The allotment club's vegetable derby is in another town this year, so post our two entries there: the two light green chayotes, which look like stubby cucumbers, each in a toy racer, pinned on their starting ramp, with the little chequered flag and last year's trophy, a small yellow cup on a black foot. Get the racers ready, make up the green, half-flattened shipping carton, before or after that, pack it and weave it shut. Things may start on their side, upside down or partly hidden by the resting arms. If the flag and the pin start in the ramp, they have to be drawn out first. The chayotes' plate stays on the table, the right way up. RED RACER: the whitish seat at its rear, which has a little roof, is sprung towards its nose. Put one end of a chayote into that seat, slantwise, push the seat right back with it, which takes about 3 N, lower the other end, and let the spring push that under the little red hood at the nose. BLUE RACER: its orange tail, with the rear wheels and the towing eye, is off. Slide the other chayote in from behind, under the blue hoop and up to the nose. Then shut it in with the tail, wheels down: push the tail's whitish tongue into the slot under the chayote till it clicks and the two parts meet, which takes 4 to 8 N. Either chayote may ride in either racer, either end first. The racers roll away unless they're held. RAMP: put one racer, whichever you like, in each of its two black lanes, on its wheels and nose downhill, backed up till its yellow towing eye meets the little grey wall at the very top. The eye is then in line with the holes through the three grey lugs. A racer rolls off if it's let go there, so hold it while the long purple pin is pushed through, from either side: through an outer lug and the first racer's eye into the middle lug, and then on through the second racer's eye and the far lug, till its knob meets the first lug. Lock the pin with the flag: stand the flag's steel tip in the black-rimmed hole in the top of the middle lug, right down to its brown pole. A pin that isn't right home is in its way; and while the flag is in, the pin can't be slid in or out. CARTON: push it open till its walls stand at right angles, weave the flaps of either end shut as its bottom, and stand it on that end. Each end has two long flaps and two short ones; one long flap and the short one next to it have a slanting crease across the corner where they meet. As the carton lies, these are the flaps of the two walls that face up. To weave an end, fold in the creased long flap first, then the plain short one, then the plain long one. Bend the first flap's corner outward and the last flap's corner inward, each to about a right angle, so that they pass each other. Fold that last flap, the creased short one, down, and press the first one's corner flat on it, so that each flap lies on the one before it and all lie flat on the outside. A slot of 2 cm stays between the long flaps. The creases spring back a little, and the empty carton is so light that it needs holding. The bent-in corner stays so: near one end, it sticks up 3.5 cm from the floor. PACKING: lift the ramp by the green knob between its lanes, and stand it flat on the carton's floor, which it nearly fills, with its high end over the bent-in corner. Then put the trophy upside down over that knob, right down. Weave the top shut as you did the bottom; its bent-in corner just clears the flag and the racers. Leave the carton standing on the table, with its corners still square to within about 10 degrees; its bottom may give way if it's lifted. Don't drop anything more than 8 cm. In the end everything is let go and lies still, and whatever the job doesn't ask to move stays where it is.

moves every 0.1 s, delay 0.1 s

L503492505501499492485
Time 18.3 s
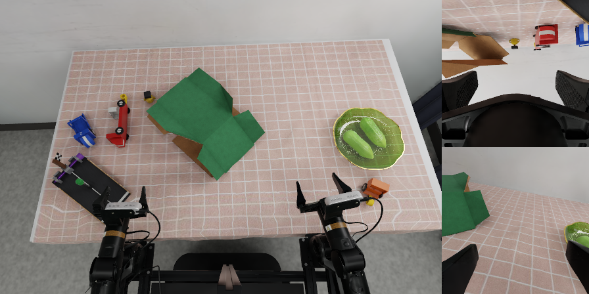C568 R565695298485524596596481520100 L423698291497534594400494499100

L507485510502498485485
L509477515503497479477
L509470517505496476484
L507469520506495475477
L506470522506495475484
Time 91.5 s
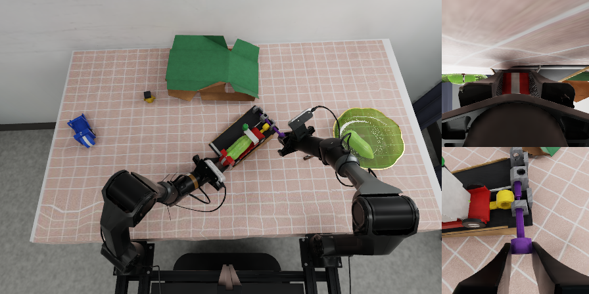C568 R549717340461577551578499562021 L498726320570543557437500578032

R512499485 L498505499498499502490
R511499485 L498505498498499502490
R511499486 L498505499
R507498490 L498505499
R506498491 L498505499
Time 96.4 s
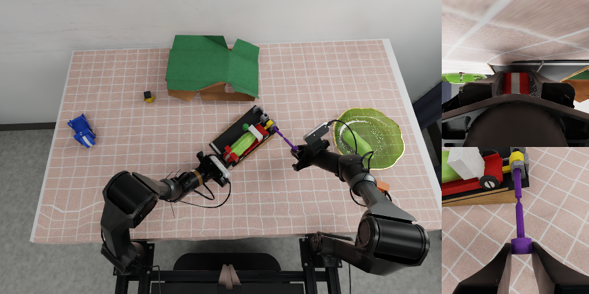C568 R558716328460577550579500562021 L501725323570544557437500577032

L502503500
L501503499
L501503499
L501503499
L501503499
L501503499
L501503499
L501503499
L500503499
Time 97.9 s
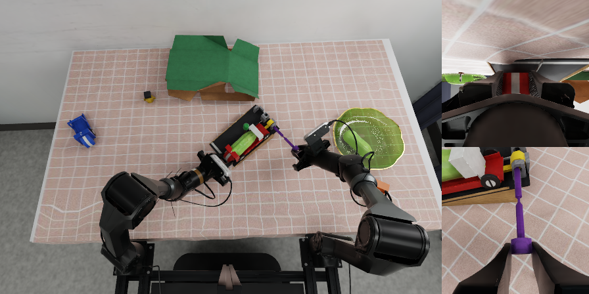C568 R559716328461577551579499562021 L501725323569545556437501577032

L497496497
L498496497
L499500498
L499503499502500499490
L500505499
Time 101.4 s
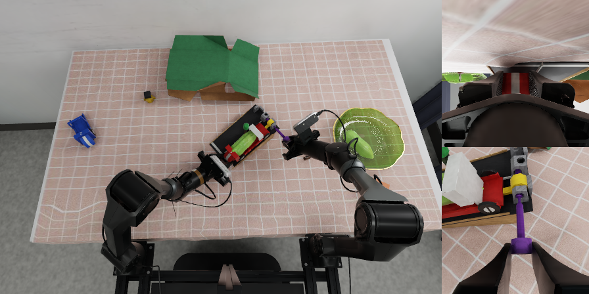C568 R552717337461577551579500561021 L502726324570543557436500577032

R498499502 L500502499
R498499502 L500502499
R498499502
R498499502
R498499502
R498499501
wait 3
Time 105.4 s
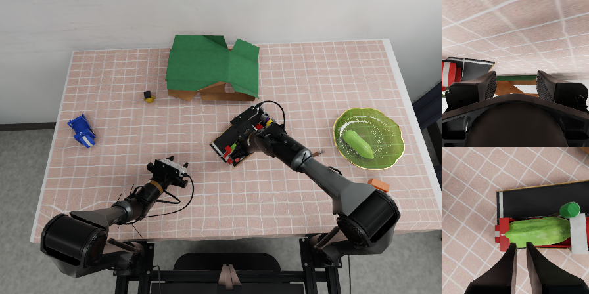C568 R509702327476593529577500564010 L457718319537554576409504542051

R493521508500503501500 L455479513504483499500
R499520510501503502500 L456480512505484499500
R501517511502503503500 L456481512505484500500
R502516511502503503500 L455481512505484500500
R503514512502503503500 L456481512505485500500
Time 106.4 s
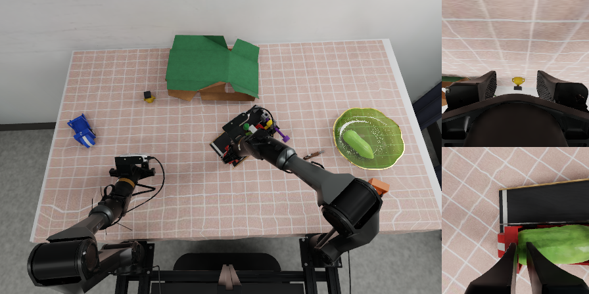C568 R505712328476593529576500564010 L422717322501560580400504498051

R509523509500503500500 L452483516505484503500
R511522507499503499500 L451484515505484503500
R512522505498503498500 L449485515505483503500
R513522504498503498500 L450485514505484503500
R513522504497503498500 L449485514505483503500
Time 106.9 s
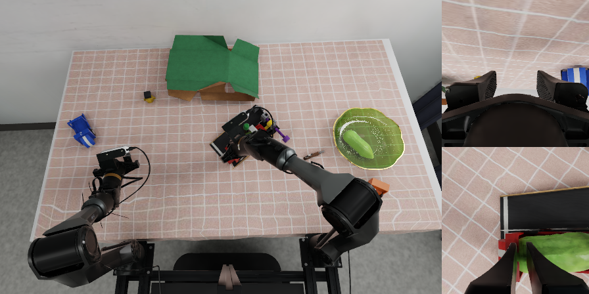C568 R504712329473591531576500565010 L405718324483562577403503476051

R513522504497503497500 L448485514505483504500
R514522504497503497500 L448486513505483504500
R512507501497503497500 L462484511506489504500
R510493499498503497500 L476483510506494504500
R508485498498503497500 L485482510506497504500
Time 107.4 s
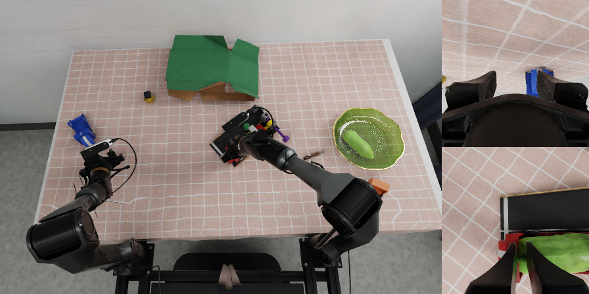C568 R504712329474591531576500565010 L391720326469564570409501458051

R511474500506499500500 L488481510506498504500
R513465503514496504500 L489481510507498504500
R510471506514497505500 L489481510507499504500
R514482504516494504538 L489480510507499504500
R517491502517491503538 L489480510507499504500
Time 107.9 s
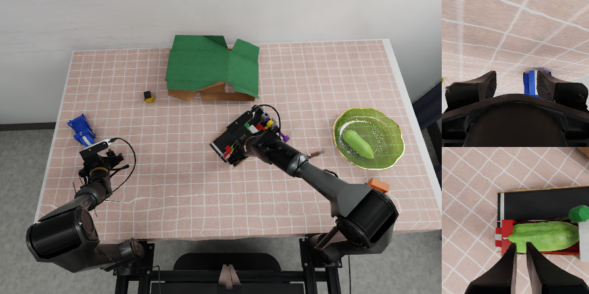C568 R509704326475590536574494567016 L390720326468564570410501457051

R514494503515492503523 L490480510507499504500
R511497503512493503521 L490480510507499504500
R510499503510495503518 L490480510507499504500
R510502502508496502509 L490480510507499504500
R509501502508497502500 L490480510507499504500
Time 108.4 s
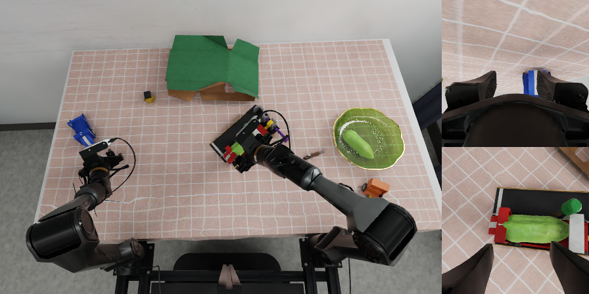C568 R514704323471585544565484574064 L390720326468564570410501457051

R508500503507497502500 L491482509506499504500
R507500504507498502500 L494485507505499503500
R507500503506498502500 L496490505504500502500
R507500503506498503500 L497493503503500501500
R505499504505499503500 L498493503503500501500
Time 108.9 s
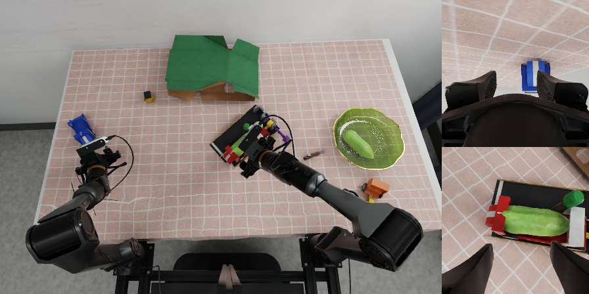C568 R517706321471584546561479577064 L388717328466561572410501457051

R503497505505500503500 L499494503
R502496506504500503500 L499494503
R501495506503501504500 L498494502
R500496506503501504500 L499494502
R500496506502502505500 L499495502
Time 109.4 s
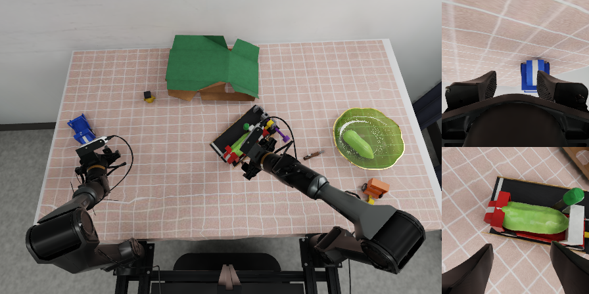C568 R518707321471583547558476578064 L388717328466561572410501457051

R500496506502502505500 L499495502
R501496505502502504500 L499495502
R501496505502502504500 L499495502
R501496506502502504500 L499495502
R501496505502502504500 L499495502
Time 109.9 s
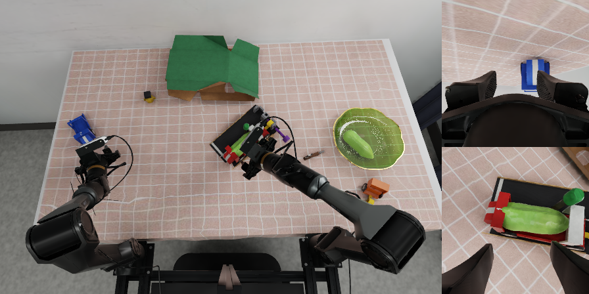C568 R518707321470583547559477578064 L388717328466560572410501457051

R501496505502502504500 L499495502
R501496506502502504500 L499495502
R501496506502502504500 L499495502
R501496506503502504500 L499495502
R501496506503502504500 L499495502
R501496505502502504500 L499495502
R500496505502502504500 L499497501
R500496505502502504500 L499498501
R500496505502502504500
R500496505502502504500
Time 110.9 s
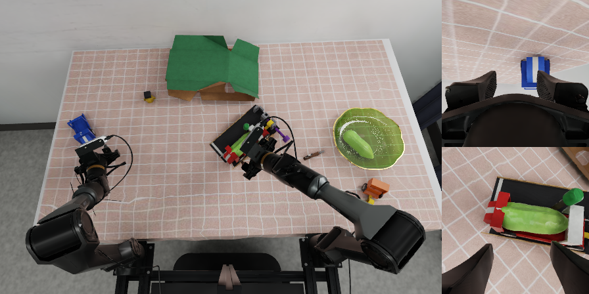C568 R518707321470583548559476578064 L387716328466559573410501457051

R500496505502502504500
R500496505502502504500
R500496505502502504500
R500496505502502504500
R501496505502501504500
R501498503501501503500
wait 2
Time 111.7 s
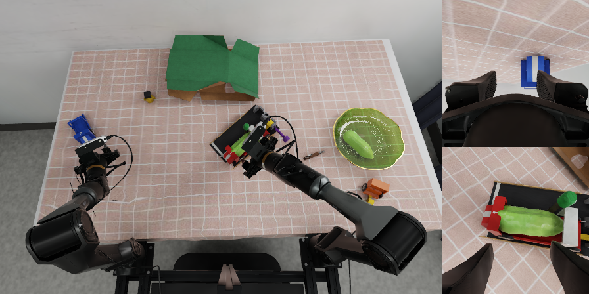C568 R518706323468581549560477576064 L387715328465559573410501456051

hold
hold
R504487509504501501500 L490501501499496500500
R507474516506502502500 L479502501499492500500
R507471518507502503500 L477504501498491500500
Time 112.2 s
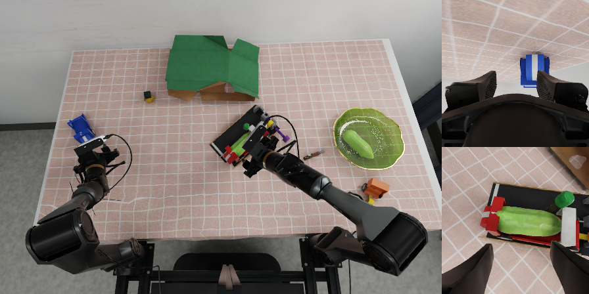C568 R519704324468580551561477575064 L386714329464558573411501455051

R515476522505504500500 L481508498497492500500
R525485525502505496500 L486510497496494499500
R532490528500506494500 L488510496496495499500
R524494520499505495500 L491509497497496498500
R526498518498504494500 L493513501497498498500
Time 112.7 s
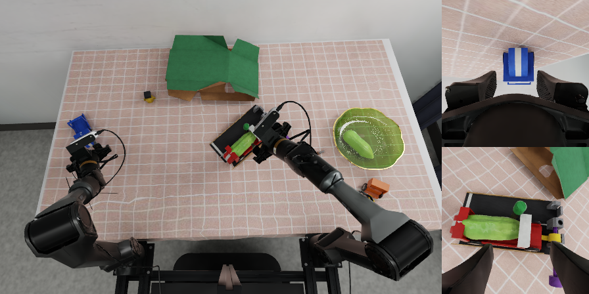C568 R528696333472577558566471570064 L378714330457557570415500447051

R530501519497505493500 L494516504497499498500
R537502522496505492500 L494517507497499498500
R527502516496504494500 L495513506
R528503514496504494500 L495512507
R532504514495504494500 L494513508
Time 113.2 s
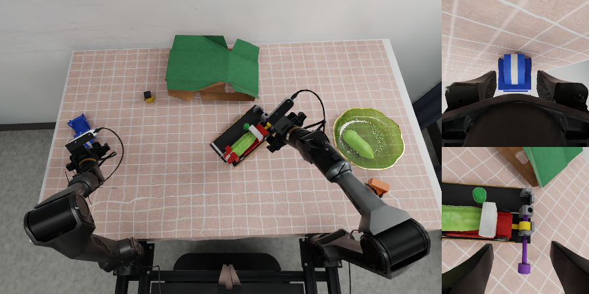C568 R540695340482580558568468566064 L376718333456559568416500446051

R539505516494505493500 L493514510
R529505511495503494500 L495511507
R530505509494503495500 L495511508
R534505509494503495500 L494512508
R541506510493504495500 L493514510
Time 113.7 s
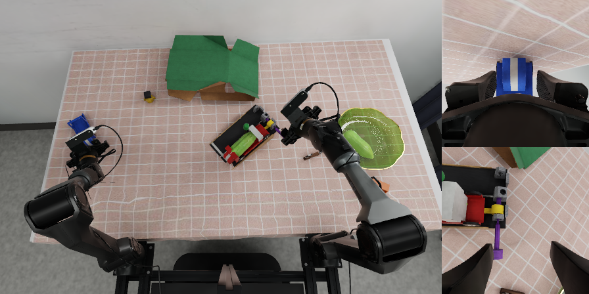C568 R554696345492584554569466563064 L373721336456559568416500445051

R530506507494503496500 L495512507
R530506505493503497500 L496511506
R534506504492503497500 L496510505
R541506504492503496500 L496511505
R530506503493502497500 L497509504
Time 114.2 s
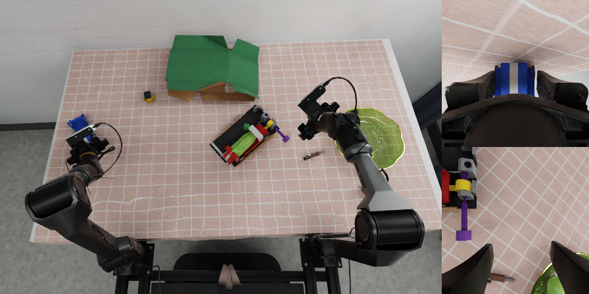C568 R569697347499588548571467562064 L371724340456559567416500445051

R530506501493502498500 L499507501
R534506499492502499500 L500506500
R541506498492502499500 L501506499
R530505498493501499500 L501506499
R530506496493501500500 L501505498499500500487
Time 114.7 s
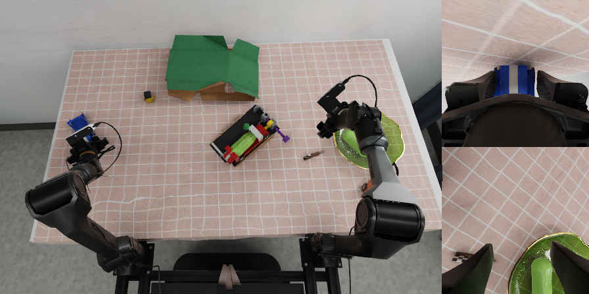C568 R585698347503591541573470561064 L370725341456559568416500445051

R533506495492501501500 L502504498499500500487
R540507493492502501500 L502504497499500500493
R529506494493501501500 L502505496
R528507492493500502500 L503505496498500499461
R531508489493500503500 L503505496498500499461
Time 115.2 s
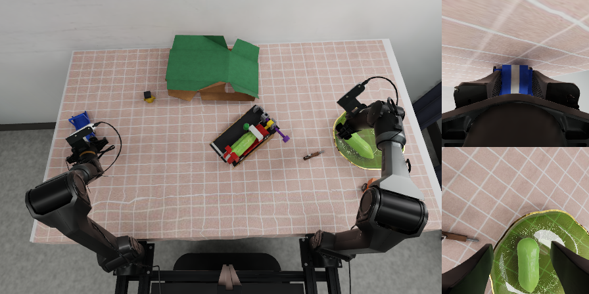C568 R599700345504594535575474561064 L370724341456558568416500445036

R537509487492501503500 L503505495498500499467
R528508490493500503500 L503505495498500499467
R526509488493500504500 L503505495498500499467
R528511484493500505500 L504505495
R533514481492500506500 L504505495
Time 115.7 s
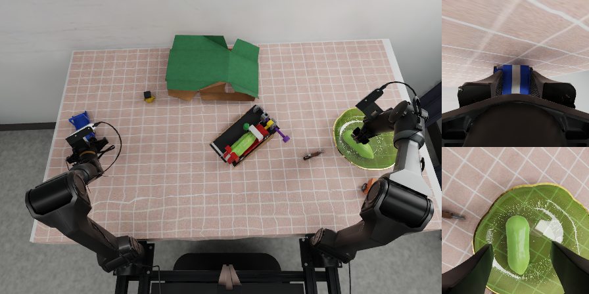C568 R612702340502596528577481561064 L370724341456558568416500445033

R524511485494499505500 L503505495
R515520484492499507500 L503504495
R510528482490499509500 L503504495
R507531483489499510500 L503504495
R503521488492499507500 L503489495499500500490
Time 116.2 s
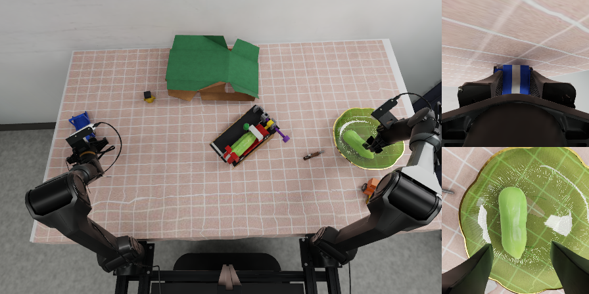C568 R622710333495598520578492562064 L370724341456558568416500445033

R499509494496499505500 L503474494
R498502498498499503500 L503469494500500500490
R498501499498500502500 L509466496503502502490
R498502499 L516464498506504503490
R497502499 L520463498507505504490
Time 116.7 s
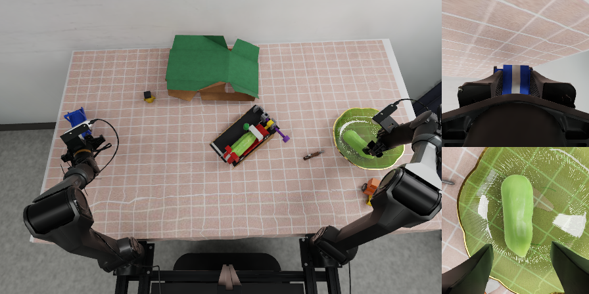C568 R623713331491598516578497562064 L372713339455556570416500446033

R497502499 L530472503505509503490
R497502499 L537480508504512503490
R497502499 L542485512503514503490
R497502499 L531491508502510502490
R498502499 L532492509502511502490
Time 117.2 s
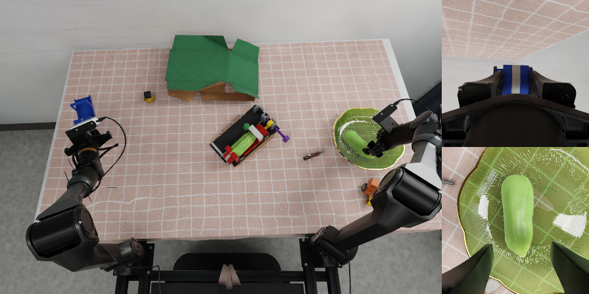C568 R623713331491598516578497562064 L384702342463548580409500458033

R498501499 L535491509502512502490
L542490512503514502490
L532492509502511502490
L533493507502511501490
L537493507503512501490
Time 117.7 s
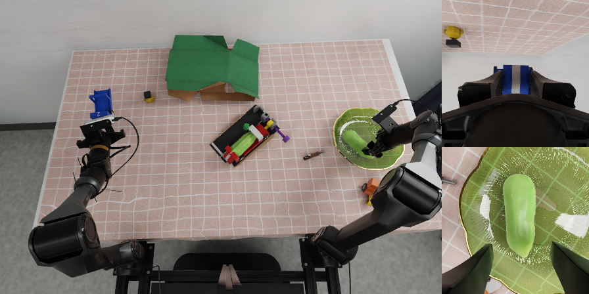C568 R622713331490598515578499562064 L397699345475545586404498473033

L544493508503515502490
L534494506502511502490
L534494504502511501490
L538494503502512501490
L545495503502515501490
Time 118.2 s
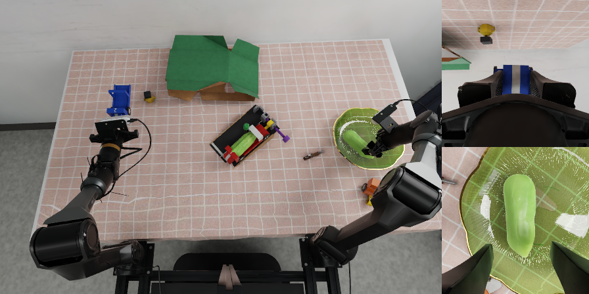C568 R622713330490598514578499562064 L411697348488543590401497489033

L534496502502512501490
L535496501502512501490
L539496500502513501490
L546496499502515501490
L534497499502511500490
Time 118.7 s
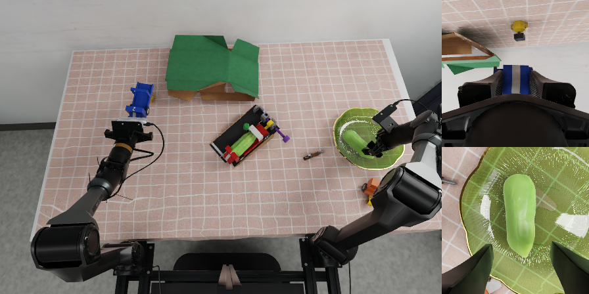C568 R622713330490598514578499562064 L426696348504542591400495507033

L534498496501511500490
L538498495501512500490
L545498493501515501490
L534498495501512501490
L534498493501512500490
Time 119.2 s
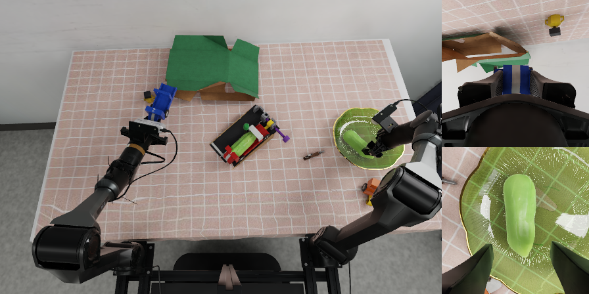C568 R622713330490598514578499562064 L441695347519541589403494524033

L538498491501513500490
L545498489501515500490
L533498491501511500490
L533498489501511499490
L536498486501513499490
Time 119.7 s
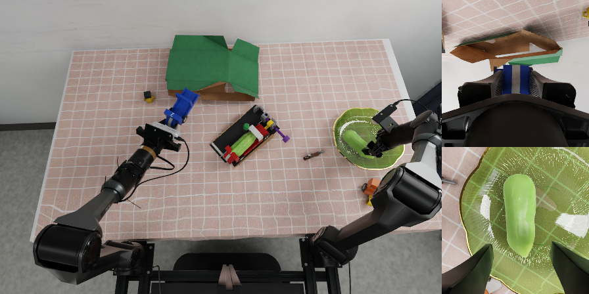C568 R622713330490598514578499562064 L455695343534542584409492540033

L543499483501515500490
L532499487501511500490
L531500485501511500490
L534501482500513500490
L540501477500516500490
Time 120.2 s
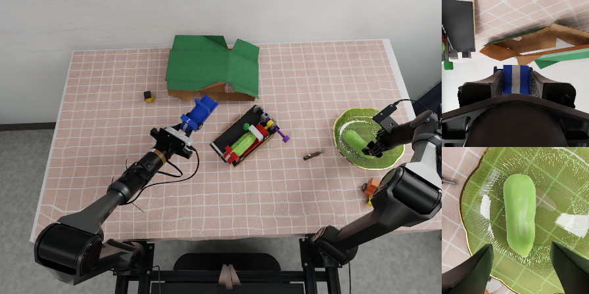C568 R622713330490598514578499562064 L468695338547541578417492554033

L530500483500512500490
L530500481500512500490
L532501478499512500490
L538502474499515500490
L527501481500511500490
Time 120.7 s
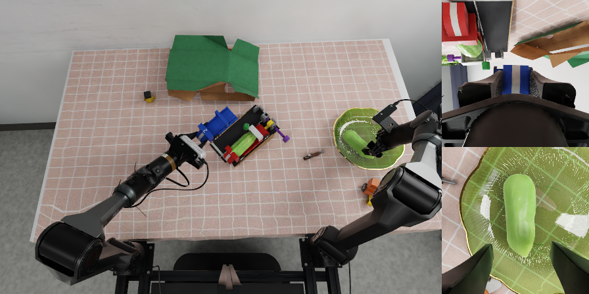C568 R622713330490598514578499562064 L481696330560543568428491569033

L526502480499511500490
L529504476499513500490
L535505471498515500490
L536507468498516501490
L535510467497516502490
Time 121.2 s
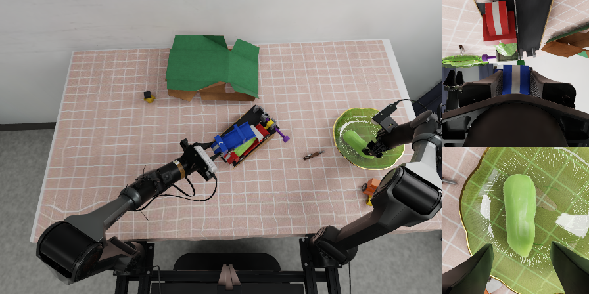C568 R622713330490598514578499562064 L492697320570544556442491581033

L533511467497516502490
L532512467497516502490
L532512466497516502490
L531512467497516502490
L529517470496515503490
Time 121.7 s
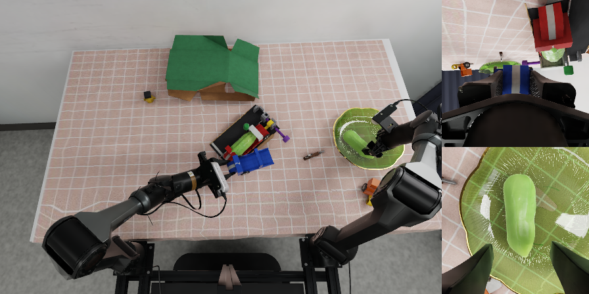C568 R622713330490598514578499562064 L504702306579549537462492592033

L528523473494514504490
L526526475494513505490
L520530485494509505490
L513530494495505504490
L509527500496502502490
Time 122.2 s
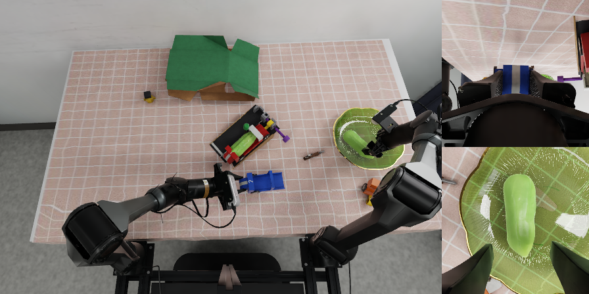C568 R622713330490598514578499562064 L513712296580557519478497598033

L507522502497501501490
L507516502
L506513502
L505510501
L505509501
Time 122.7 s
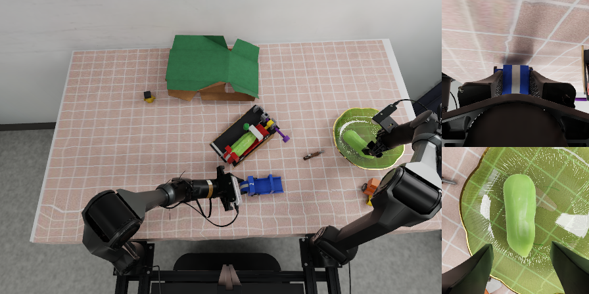C568 R622713330490598514578499562064 L514721297578560516480500598033

L504509500
L503509499
L503509499
L502508498
L502506498
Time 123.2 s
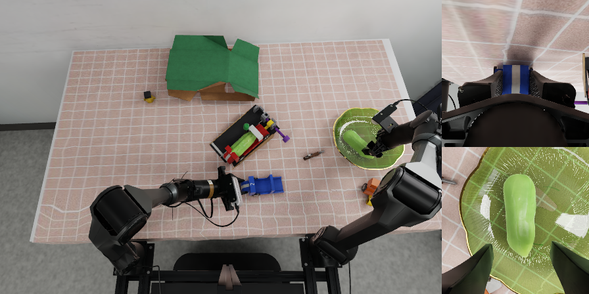C568 R622713330490598514578499562064 L515724297579559517480499598033

L501506498
L500506498
L500505497
L500505498
L500505498
L500505497
L500505498
L500505498
L500505498
L500505498
L500505498
L499505498
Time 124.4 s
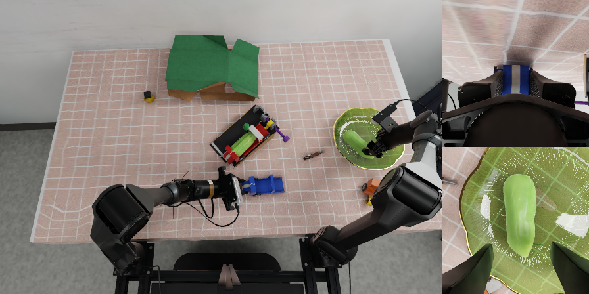C568 R622713330490598514578499562064 L515724297580558517480500598033

L499504498
L499504498
L499504498
R498514505500499500500 L498504498
R495528510500498500500 L498504498
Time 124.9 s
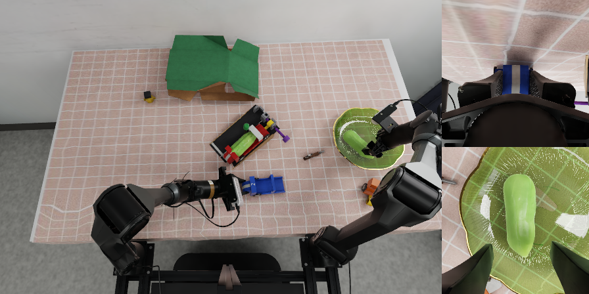C568 R622714330489598514578499562064 L516724297580558517480500598033

R494535510 L498504498
R495537509 L498504498
R496530507 L498504498
R497524505 L498504498
R497514504 L498504499
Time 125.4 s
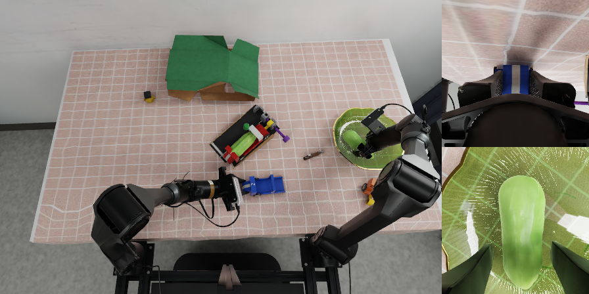C568 R620726333489599512577501564064 L516724297580558517480500598033

R498508502 L498503499
R499502501501500500488 L498503499
R499500500501500501488 L498503499
R499499500501500501460 L498503498
R499498500501500501460 L498503499
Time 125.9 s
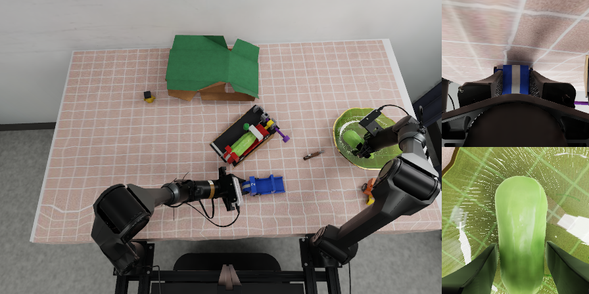C568 R620728334489599513577500564046 L516724297580558517480500598033

R499498500501500500461 L498503499
R500498500501500500461 L498503499
R500497500501500500462 L498503499
R500497500 L498503499
R497478499502498500490 L498503499
R494459499502497500490 L498503499
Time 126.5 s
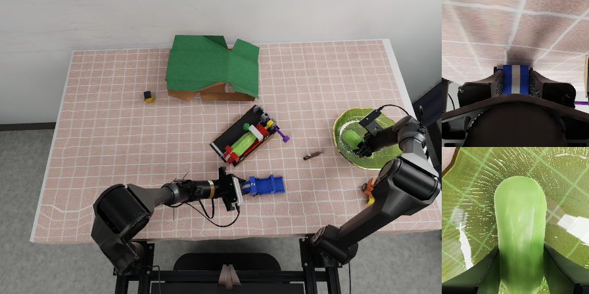C568 R620728334489599513577500564039 L516724297580558517480500598033

R477451496505490500490 L499503499
R461451493507484499490 L499503499
R454463490507480500490 L499503499
R453473488505481501490 L499503499
R459481488504483502490 L499503499
